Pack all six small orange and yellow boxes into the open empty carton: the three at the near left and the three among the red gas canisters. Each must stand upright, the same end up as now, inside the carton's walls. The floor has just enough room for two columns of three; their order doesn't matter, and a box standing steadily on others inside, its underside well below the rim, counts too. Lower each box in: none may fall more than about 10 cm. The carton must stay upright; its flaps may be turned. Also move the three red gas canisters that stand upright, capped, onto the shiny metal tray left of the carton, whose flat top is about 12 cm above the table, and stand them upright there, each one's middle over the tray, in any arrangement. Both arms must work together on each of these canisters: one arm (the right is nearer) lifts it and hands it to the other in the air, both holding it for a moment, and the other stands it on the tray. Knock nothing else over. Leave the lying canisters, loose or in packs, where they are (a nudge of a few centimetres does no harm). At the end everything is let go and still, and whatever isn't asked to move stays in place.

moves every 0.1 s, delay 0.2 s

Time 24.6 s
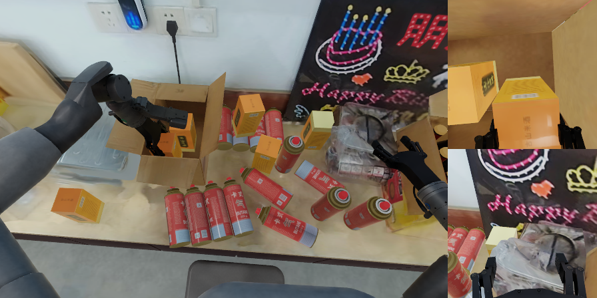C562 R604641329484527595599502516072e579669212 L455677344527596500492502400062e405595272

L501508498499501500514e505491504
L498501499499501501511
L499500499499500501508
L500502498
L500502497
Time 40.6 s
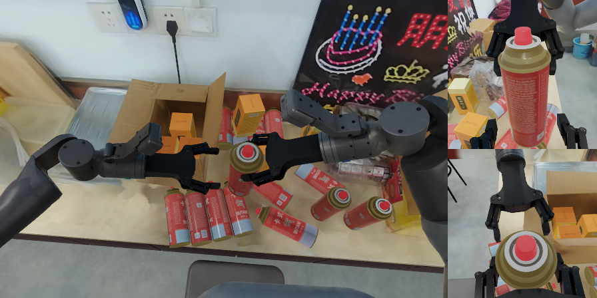C562 R508617303414550506507500600063e614631257 L501626304598521503503500400072e386599239

L524505499
L524505498
L519504498
L515503498
L507502499500501500460
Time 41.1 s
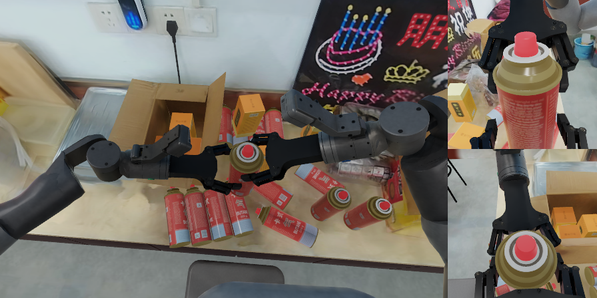C562 R508617303414550506507500600063e614631257 L511628304598521503503500400072e388599246

L502501498500501500460
L500500500500500500460
L500500500500500500460
L500501500500500500460
hold
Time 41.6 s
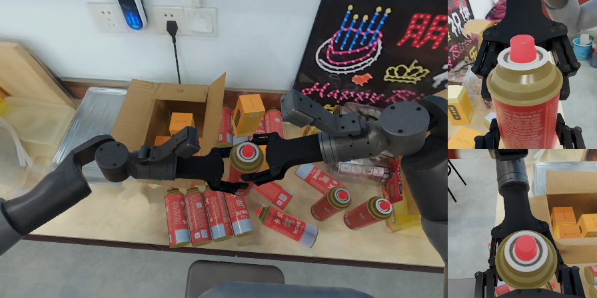C562 R508617303414550506507500600063e614631257 L513629304598521502502500400063e389599248

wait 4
R499499500500500500514
R499499500500500500509
R506495499500500500508
R514494500e519483493 L500497501
R523488501e526475488 L500497501
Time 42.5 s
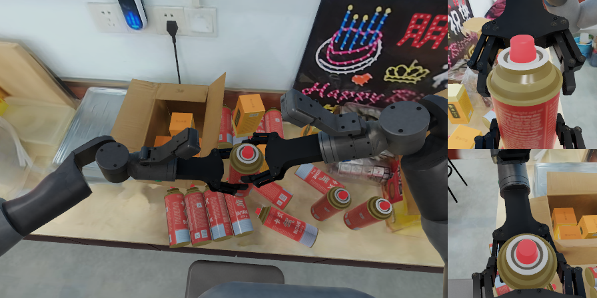C562 R509616302414550505506500600071e616629256 L513630303598522502502500400063e389599248

R530487503 L500497501
R537487504500504504500 L494497503500499500490
R543487504500506510500 L488497505500497500490
R538501505499510517500e527513441 L472497511500493500490
R529511506498513523500e520522430 L461496514500491500490
